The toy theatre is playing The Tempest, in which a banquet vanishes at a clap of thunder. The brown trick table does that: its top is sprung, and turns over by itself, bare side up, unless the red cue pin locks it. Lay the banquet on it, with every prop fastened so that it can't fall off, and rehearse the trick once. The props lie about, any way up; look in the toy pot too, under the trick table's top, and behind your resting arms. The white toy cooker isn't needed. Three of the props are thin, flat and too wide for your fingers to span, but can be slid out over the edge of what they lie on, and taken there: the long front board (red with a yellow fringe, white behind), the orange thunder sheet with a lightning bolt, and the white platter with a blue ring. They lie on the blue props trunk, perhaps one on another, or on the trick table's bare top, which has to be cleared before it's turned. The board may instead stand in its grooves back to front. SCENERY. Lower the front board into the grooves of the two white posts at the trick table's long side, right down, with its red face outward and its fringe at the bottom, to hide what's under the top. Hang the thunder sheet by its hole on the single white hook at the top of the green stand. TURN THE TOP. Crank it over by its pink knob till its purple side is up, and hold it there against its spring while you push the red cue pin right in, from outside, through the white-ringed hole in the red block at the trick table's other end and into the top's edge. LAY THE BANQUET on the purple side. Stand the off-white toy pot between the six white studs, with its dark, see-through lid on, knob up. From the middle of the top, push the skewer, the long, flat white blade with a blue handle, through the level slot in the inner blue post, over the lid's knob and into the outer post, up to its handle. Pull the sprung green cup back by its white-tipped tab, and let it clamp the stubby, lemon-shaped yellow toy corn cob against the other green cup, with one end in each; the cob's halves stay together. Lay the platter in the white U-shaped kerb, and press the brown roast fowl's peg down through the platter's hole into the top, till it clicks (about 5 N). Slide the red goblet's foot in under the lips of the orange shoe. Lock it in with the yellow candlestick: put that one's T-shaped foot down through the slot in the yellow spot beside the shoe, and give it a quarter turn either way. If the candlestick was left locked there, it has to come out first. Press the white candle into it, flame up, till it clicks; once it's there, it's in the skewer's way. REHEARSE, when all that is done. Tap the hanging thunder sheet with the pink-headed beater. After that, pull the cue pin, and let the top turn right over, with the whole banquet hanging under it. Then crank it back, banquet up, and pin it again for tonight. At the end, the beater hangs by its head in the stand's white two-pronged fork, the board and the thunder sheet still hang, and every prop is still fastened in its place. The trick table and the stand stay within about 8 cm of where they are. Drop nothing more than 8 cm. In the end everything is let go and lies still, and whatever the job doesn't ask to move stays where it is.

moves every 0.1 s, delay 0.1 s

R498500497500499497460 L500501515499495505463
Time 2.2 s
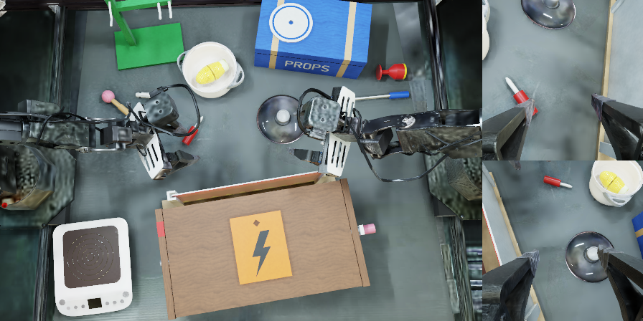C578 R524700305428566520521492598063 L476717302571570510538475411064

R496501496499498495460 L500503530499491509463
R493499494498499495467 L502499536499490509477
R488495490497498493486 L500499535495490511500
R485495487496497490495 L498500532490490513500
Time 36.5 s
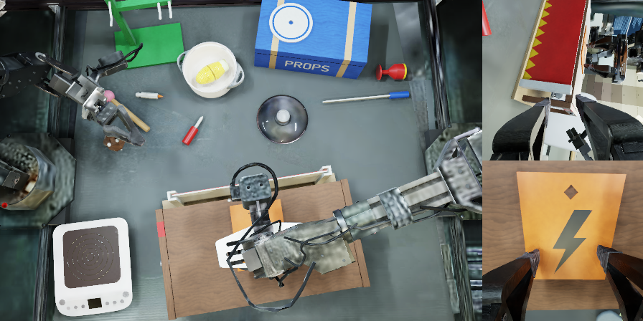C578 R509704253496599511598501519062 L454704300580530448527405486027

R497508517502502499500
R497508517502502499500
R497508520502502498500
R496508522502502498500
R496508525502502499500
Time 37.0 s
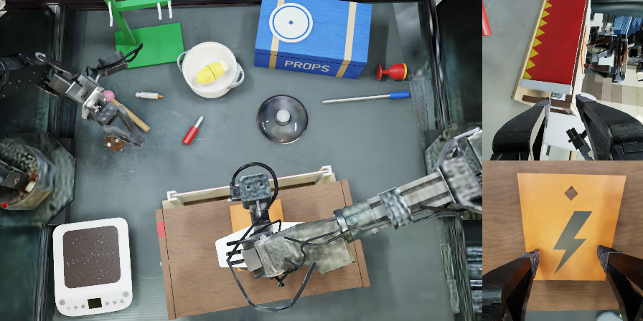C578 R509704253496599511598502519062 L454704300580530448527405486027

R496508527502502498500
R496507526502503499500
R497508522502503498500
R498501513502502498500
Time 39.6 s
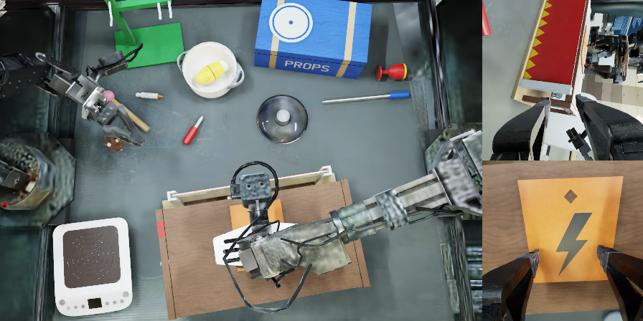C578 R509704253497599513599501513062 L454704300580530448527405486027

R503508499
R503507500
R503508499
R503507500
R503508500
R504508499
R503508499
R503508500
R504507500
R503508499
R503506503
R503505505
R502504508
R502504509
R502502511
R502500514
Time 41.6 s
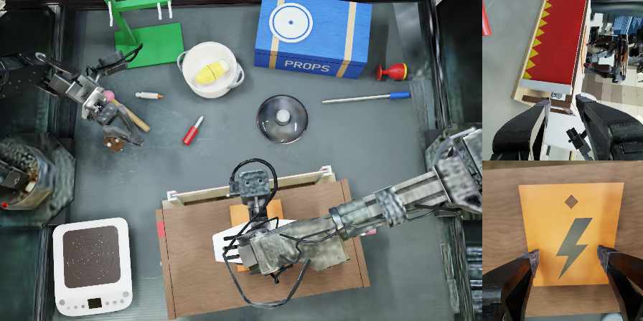C578 R508704255497599513599501514063 L454704300580530448527405486027

R502500509
R502500509
R502501509
R502501508
R501501505
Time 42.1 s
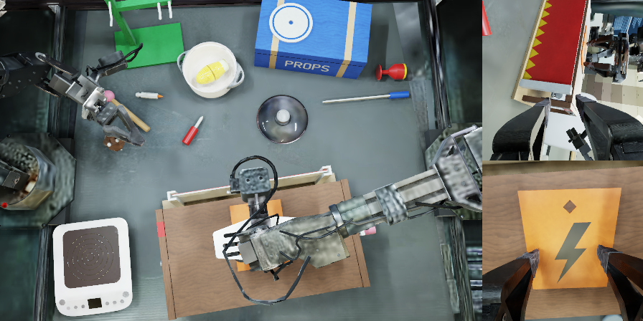C578 R509704256498599513599501514063 L454704300580530448527405486027

R500499502
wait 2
R501490496
R502479491
R500481490
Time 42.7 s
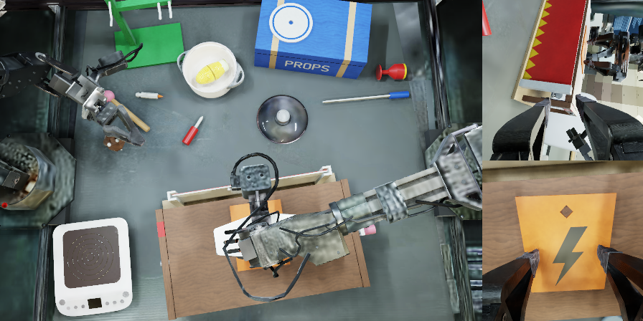C578 R509704257499599514599499513063 L454704300580530448527405486027

R498487490
R498491490
R498493490
R499495491
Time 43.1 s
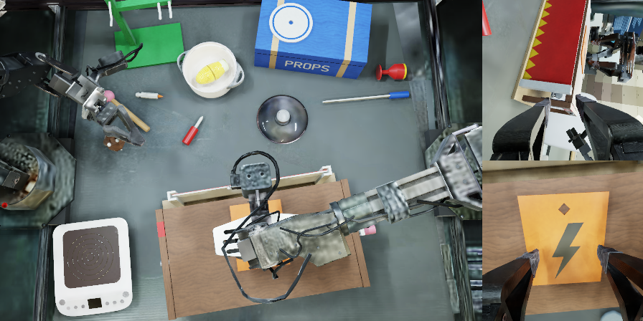C578 R509701257500599514599498513063 L454704300580530448527405486027

R499496494
R499497497
hold
hold
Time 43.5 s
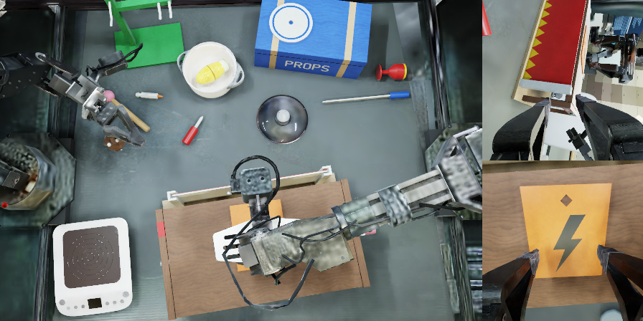C578 R509700255499599513599500514063 L454704300580530448527405486027

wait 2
R501505498
R500509496
R501513495
R503515496
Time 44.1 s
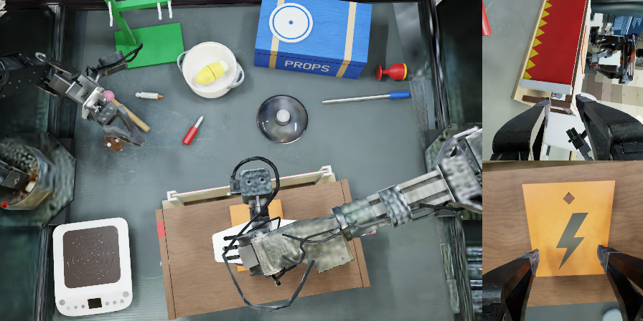C578 R508700254497599512599502513063 L454704300580530448527405486027

R504515498
R503516499
R503517501
R504518501
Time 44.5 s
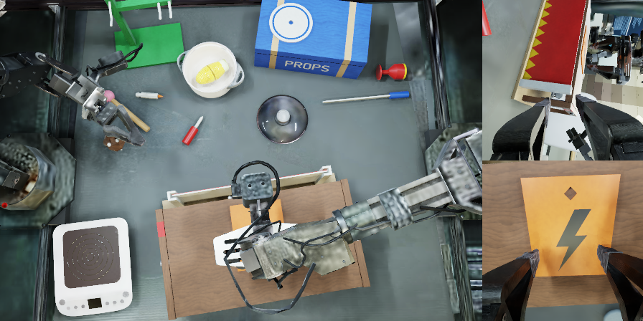C578 R508702253496599512599502513063 L454704300580530448527405486027

R504518501501499497500
R504515501501499497500
R504513501501499497500
R504512501501500497500
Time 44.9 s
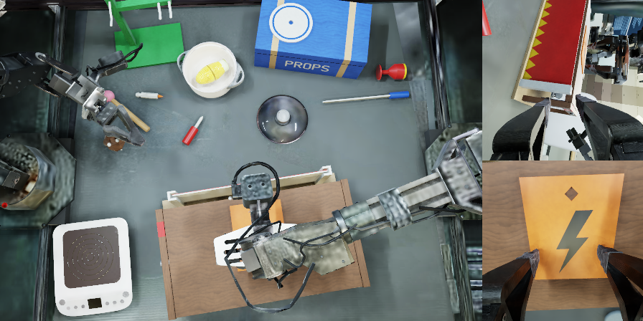C578 R508703253496599512599503513063 L454704300580530448527405486027

R503512501502500497500
R504512501501500497500
R503510501
R503508500
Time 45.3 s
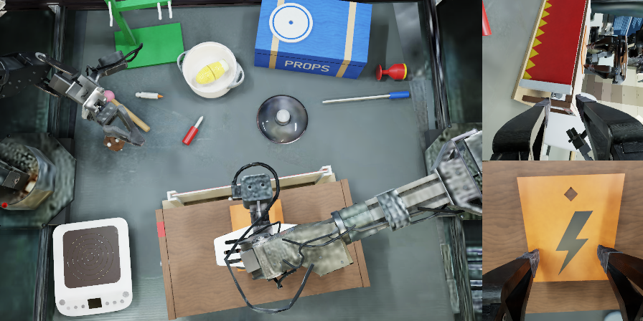C578 R509704253496599512599502513063 L454704300580530448527405486027

R502507501
R503508501
R502508501
R502506505
R502505507
R502505510
R502503510
R501501513
R501499516
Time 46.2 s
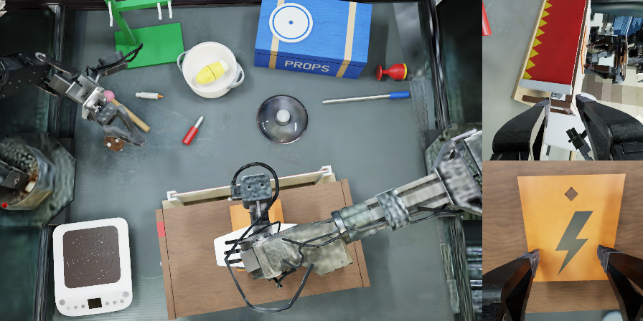C578 R509704253496599512599502515063 L454704300580530448527405486027

R501500516
R500500513
R500500509
R500500509
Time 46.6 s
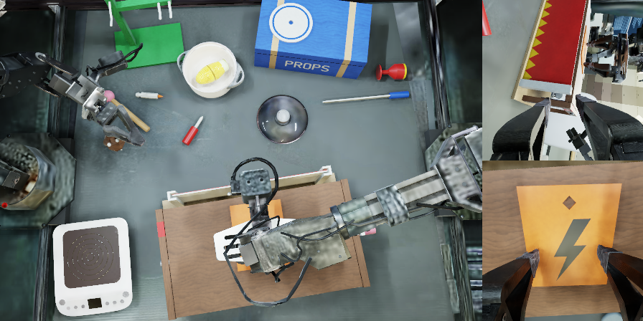C578 R509704255498599512599501514063 L454704300580530448527405486027

R500500509
R500500508
R500500507
R500500507
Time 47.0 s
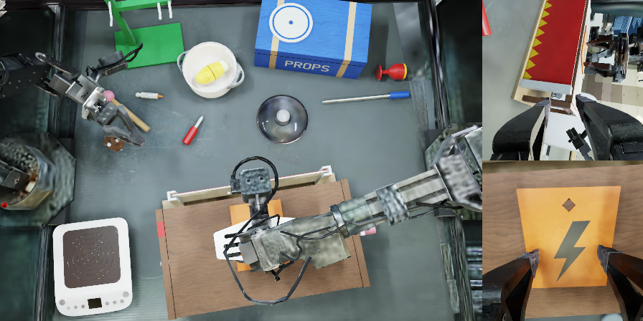C578 R509704255498599512599501514063 L454704300580530448527405486027

R500500507
R500500505
R500500502
hold
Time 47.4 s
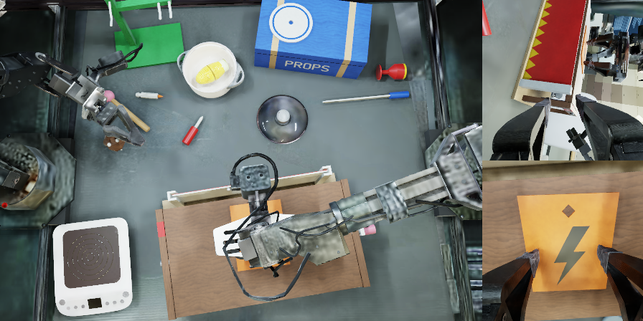C578 R509704257498599513599500514063 L454704300580530448527405486027

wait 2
R501490495
R502479490
R500481489
R498487490
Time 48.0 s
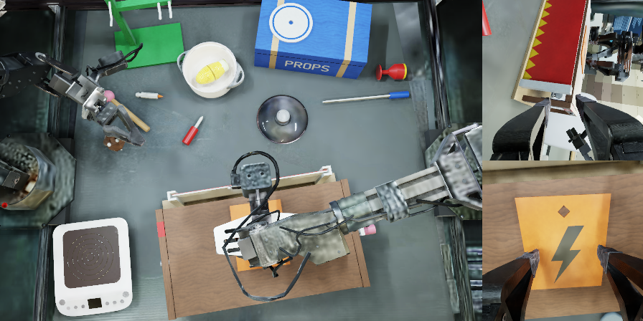C578 R510702257500599514599498513063 L454704300580530448527405486027

R498492490
R498494491
R497494491
R498494492
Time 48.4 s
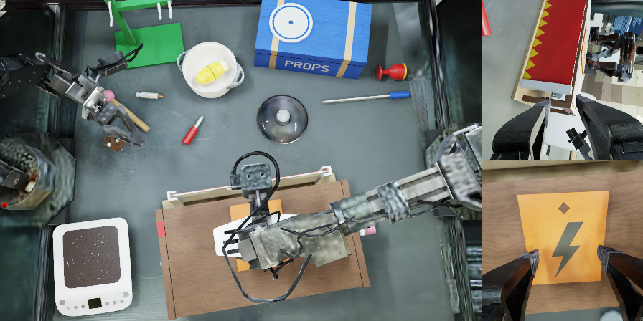C578 R509700256499599513599499513063 L454704300580530448527405486027

R499496495
R500498498
hold
hold
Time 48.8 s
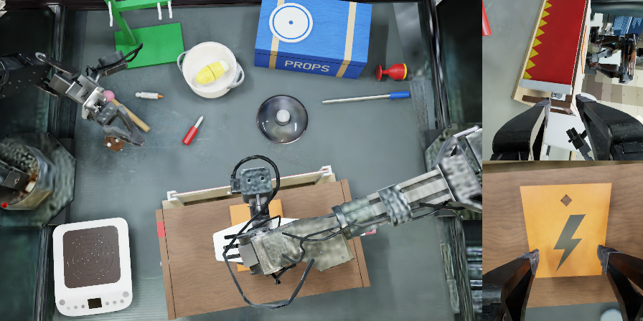C578 R509700255499599513599500513063 L454704300580530448527405486027

R500505498
R500509496
R501512495
R503514496
R503514496
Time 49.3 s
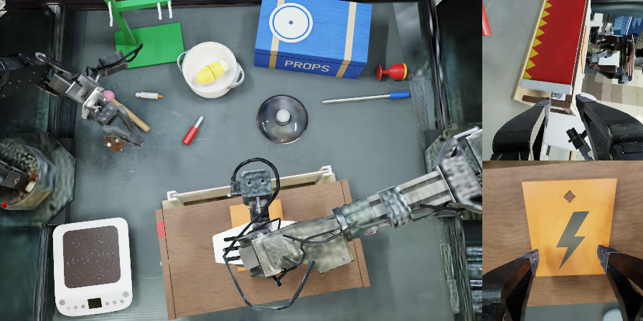C578 R509701254497599512599502513063 L454704300580530448527405486027

R504516498
R503518500
R503519501502499497500
R503517502502499497500
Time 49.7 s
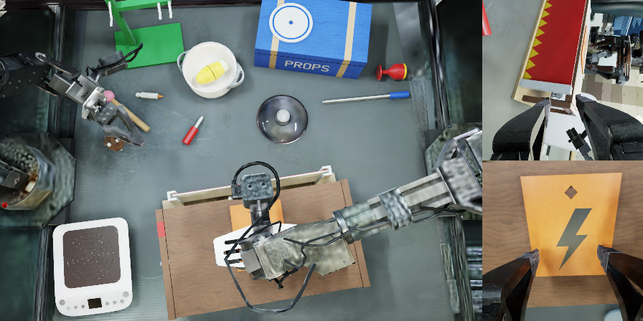C578 R508702253496599512599503513063 L454704300580530448527405486027

R504515502502500497500
R504515501502500497500
R504514501501500497500
R504513501501499497500
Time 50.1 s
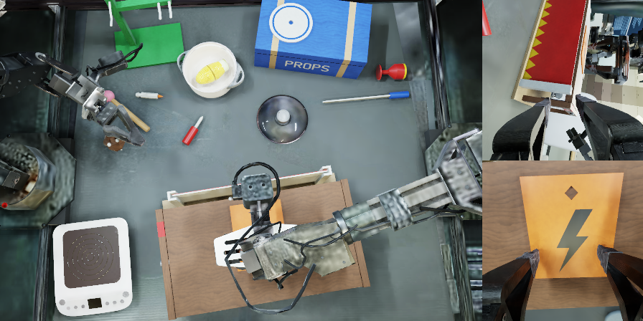C578 R508703253495599512599503513063 L454704300580530448527405486027

R504513501501499497500
R503510501501499497500
R502508501
R502508501
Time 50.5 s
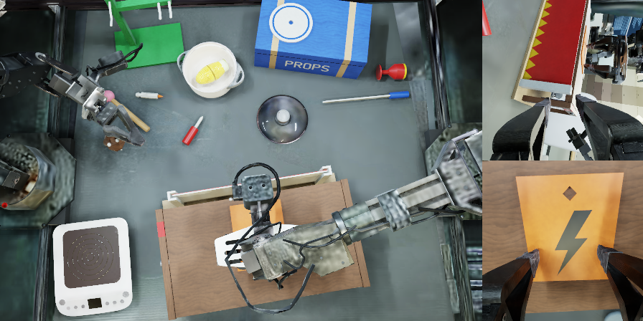C578 R509704253496599512599502513063 L454704300580530448527405486027

R502508501
R502508501
R501508501
R501506505
R501506507
R501504510
R501503511
R500501514
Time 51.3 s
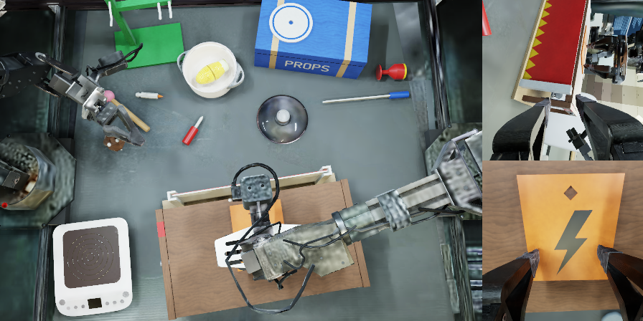C578 R509704253496599512599502515063 L454704300580530448527405486027

R499498517
R499499516
R499499512
R500499506
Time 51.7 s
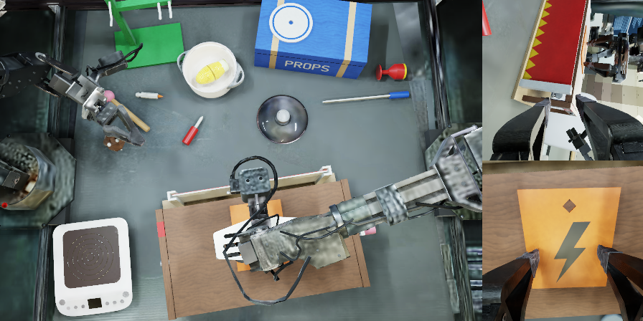C578 R509704256498599513599500514063 L454704300580530448527405486027

R500499504
R500499503
R500499503
R501500503
R500499503
R500499503
R500499503
R500499503
R500499503
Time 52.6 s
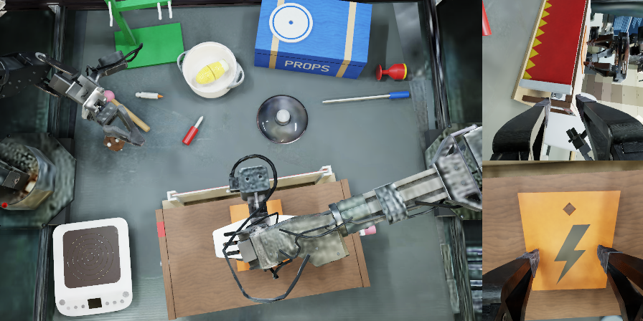C578 R509704256498599513599500515063 L454704300580530448527405486027

hold
hold
hold
hold
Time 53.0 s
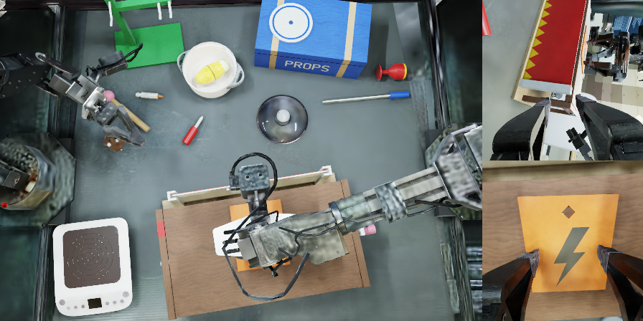C578 R509704257498599513599500514063 L454704300580530448527405486027

hold
R500490495
R501479490
R500481489
R498487489
R498492490
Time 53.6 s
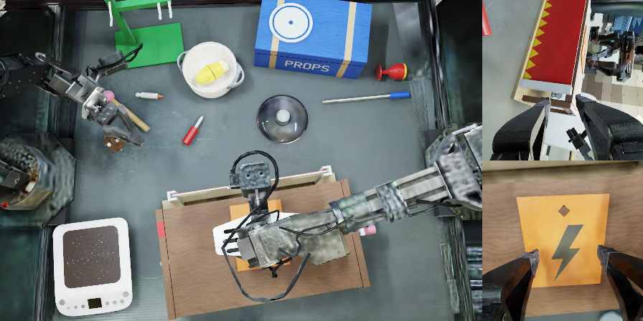C578 R510701257500599514599498513063 L454704300580530448527405486027

R498493491
R498494490
R498494490
R498495493
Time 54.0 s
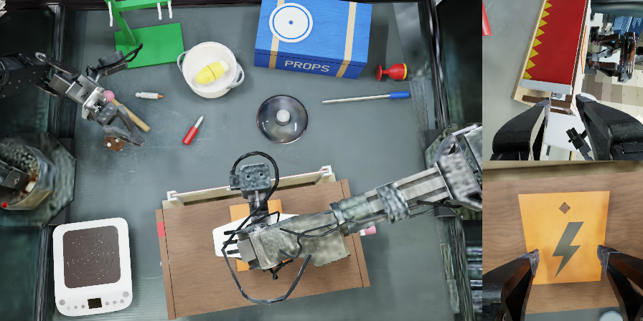C578 R509700256500599514599498514063 L454704300580530448527405486027

R499496496
R499497499
hold
hold
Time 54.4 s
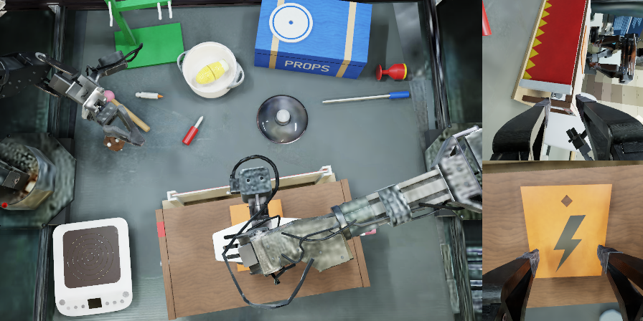C578 R509700255499599513599500514063 L454704300580530448527405486027

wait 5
R500500499501492499500
R501500498501484498500
R500501496501479497500
R500502496501478497500
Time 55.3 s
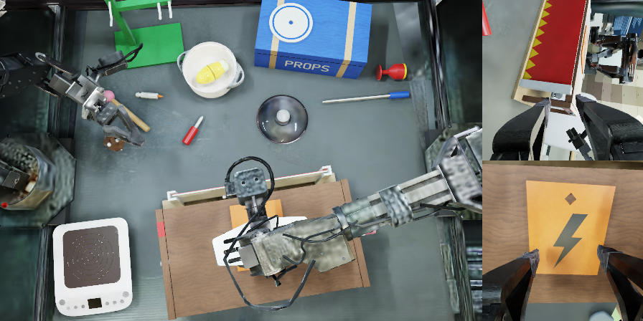C578 R509699254498599513597499526063 L454704300580530448527405486027

R500503497501478497500
R500504497501478496500
R501505497501478496500
R500506497501478496500
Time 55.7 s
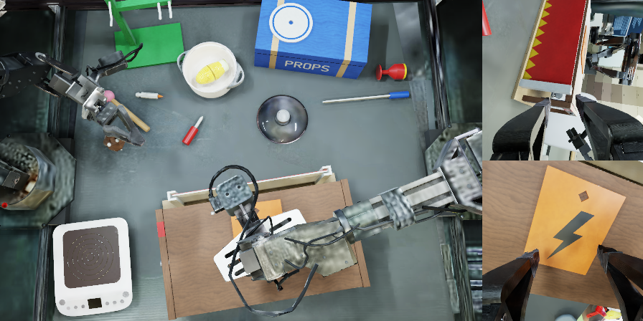C578 R509697253497599513585496552063 L454704300580530448527405486027

R500507496501478495500
R500508496501478495500
R500510496501478495500
R500511495501478495500
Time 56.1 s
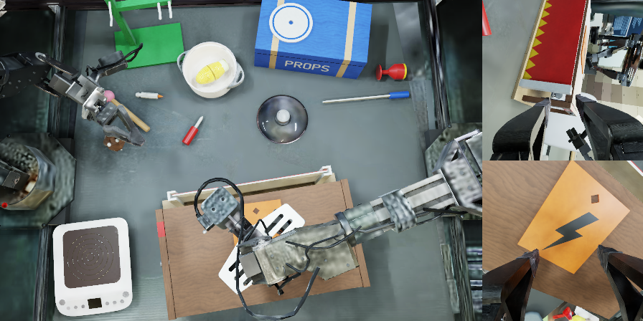C578 R509696252497599512568493573063 L454704300580530448527405486027

R500511496502478495500
R501511496502478495500
R500511496502478495500
R500511495501478495500
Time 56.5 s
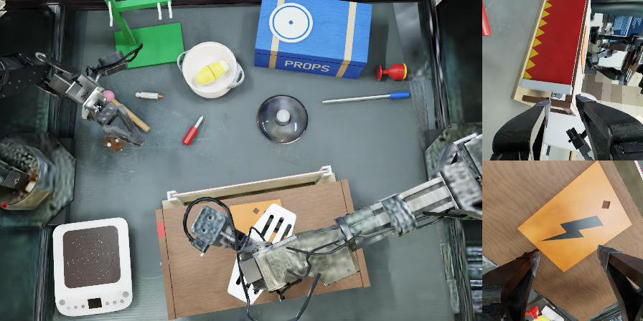C578 R510696251497599513544490589063 L454704300580530448527405486027

R500511496501478495500
R500510496501478495500
R500511496501478495500
R500511495502478495500
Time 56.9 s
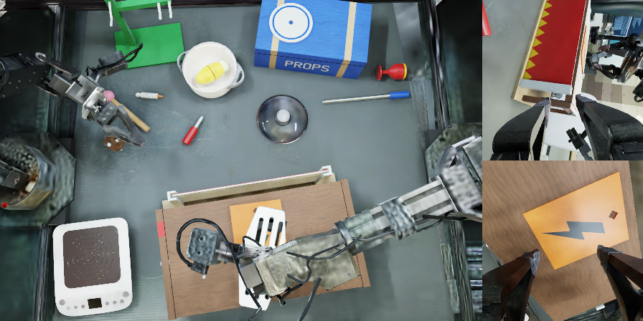C578 R510696250497599513517488598063 L454704300580530448527405486027

R500511495502478495500
R500511495501478494500
R500511497501486496500
R500511499501494497500
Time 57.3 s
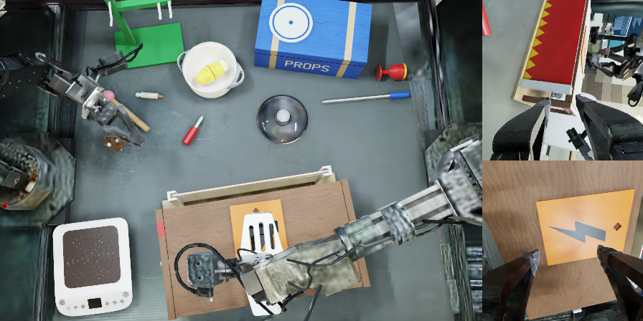C578 R510696249498599513489486598063 L454704300580530448527405486027

R499511500501498498500
R500511498
R500511499
R500511499
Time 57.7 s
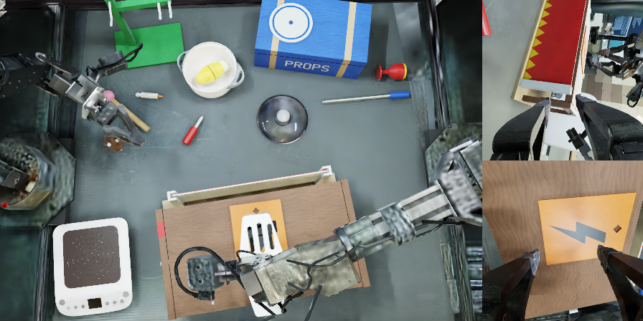C578 R510696249498599513488486598063 L454704300580530448527405486027

R500509500
R500506500
R500503500
R501502500
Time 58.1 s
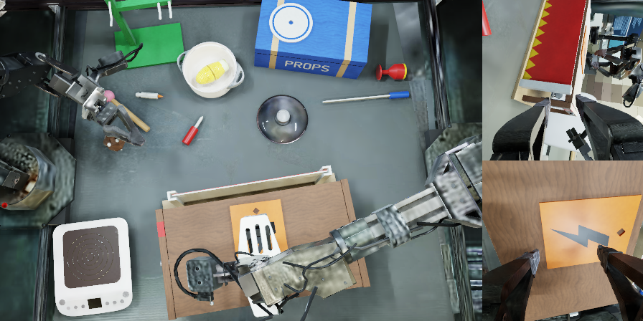C578 R510698248499599514487486598063 L454704300580530448527405486027

hold
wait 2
R501505500
R500508501
R500509501
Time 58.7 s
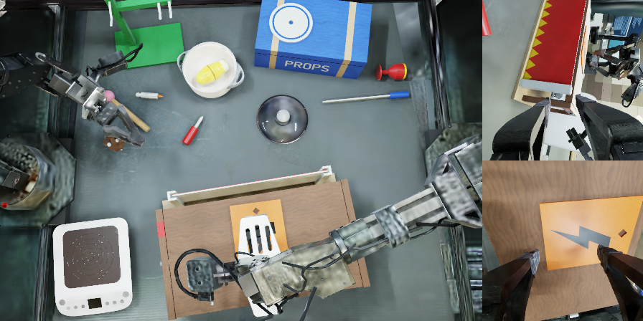C578 R510699248499599514486486598063 L454704300580530448527405486027

R500510501
R500509502
R501509502
R501510502
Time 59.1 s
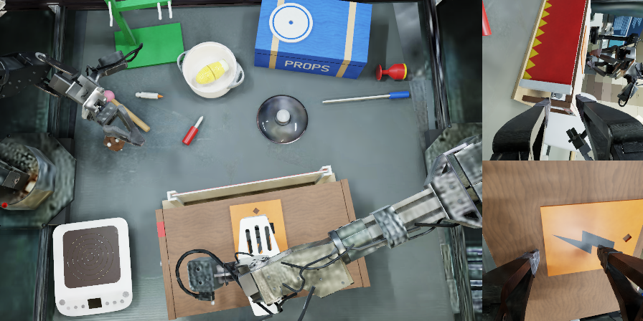C578 R510702248499599514486486598063 L454704300580530448527405486027

R500508501
R500505502
R501502501
R501503501
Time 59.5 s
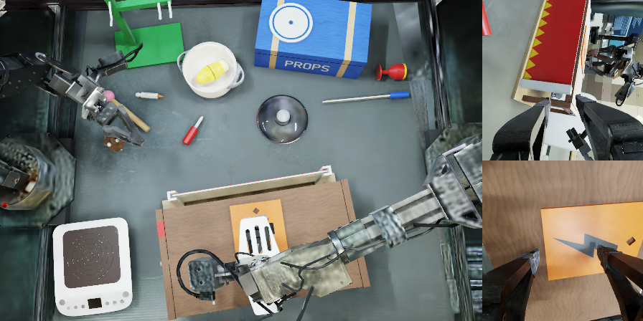C578 R510704248499599514486486598063 L454704300580530448527405486027

R500502502
hold
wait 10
R500499503
R499498506
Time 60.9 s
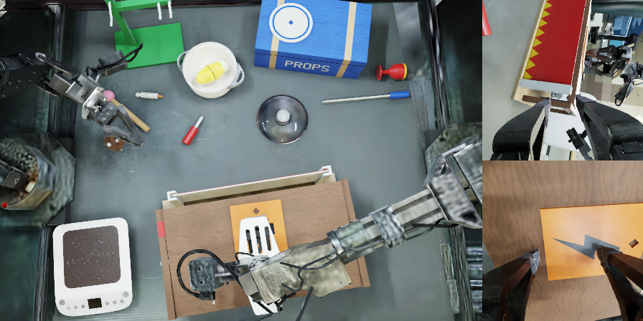C578 R510704248499599514486486598063 L454704300580530448527405486027

R499498512
R498497517
R497496521
R496496526
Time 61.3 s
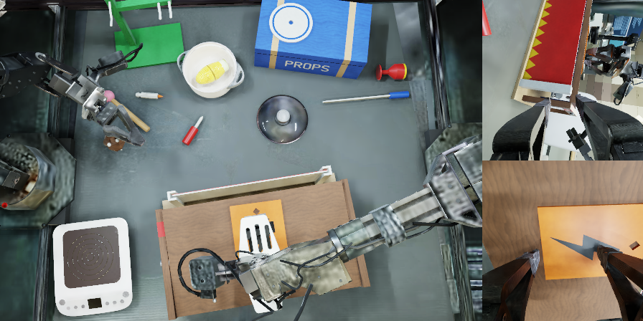C578 R510705249499599513485487598063 L454704300580530448527405486027

R495496529
R494496531
R494497532
R495498532
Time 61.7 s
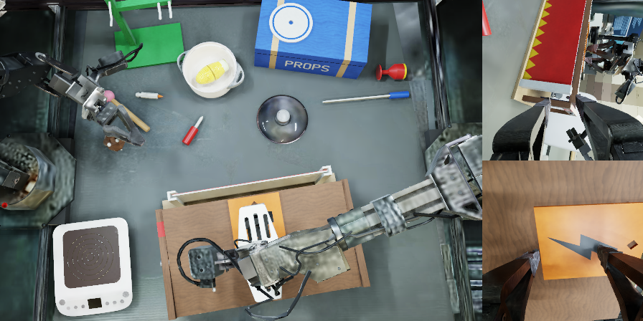C578 R510704254499599513484488598063 L454704300580530448527405486027

R496498527
R495498527
R496499526
R496499526
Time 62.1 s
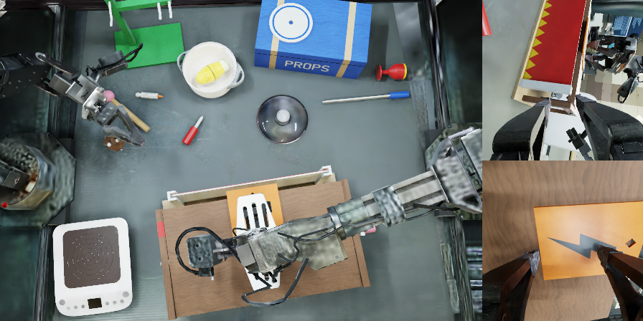C578 R509704257499599512484488598063 L454704300580530448527405486027

R496499524
R497500524
R497498523
R497499523
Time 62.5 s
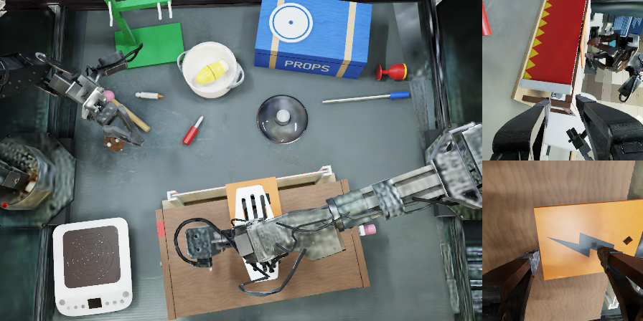C578 R508704261499599512484488598063 L454704300580530448527405486027

R497498520
R498499516
R498499515
R498499514
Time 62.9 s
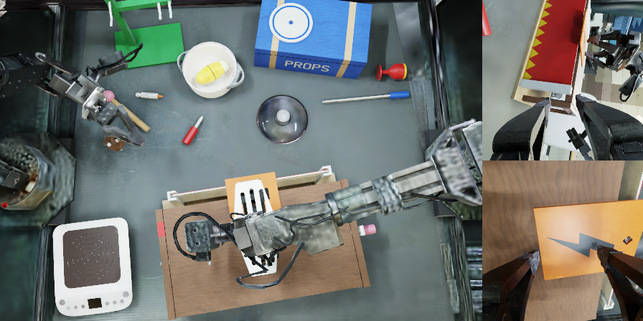C578 R508704263499599513485487598063 L454704300580530448527405486027

R498499514
R498499514
R498499514
R498499514
R498499513
R498499514
R498498514
R498497514
R498497514
R498498514
R498498514
R498498514
R498498514
R498498514
R499498513
R498498514
R498498514
R499498513
R498498514
R498498514
R498497514
R498497514
R498496514
R498495514
R498495514
R498495509
R498495504
R498494502
